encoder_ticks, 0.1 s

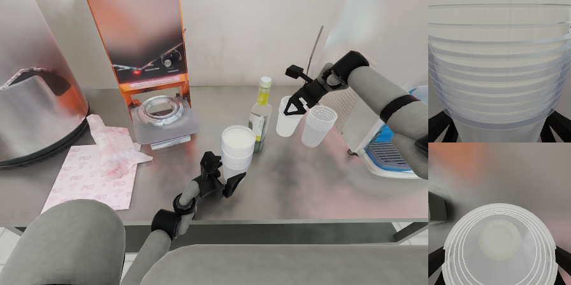R joints -42 27 -23 -70 -3 45 -61, 669 -215 127, 31 39 -87, 76 -65 -2, 82. L joints 28 25 -13 -118 6 -10 -39, 453 -2 65, 57 -82 1, -82 -57 -1, 72. Torso joints 692. Base. Camera 63 60 575, 69 0 -72, 0 -100 0
1570,2352,1790,1246,2010,2558,1357,82,2369,2328,1905,707,2113,1939,1599,72,692,0,0,2048

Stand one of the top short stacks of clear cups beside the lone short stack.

1573,2346,1792,1255,2006,2550,1360,76,2369,2328,1905,707,2113,1939,1599,67,692,0,0,2048
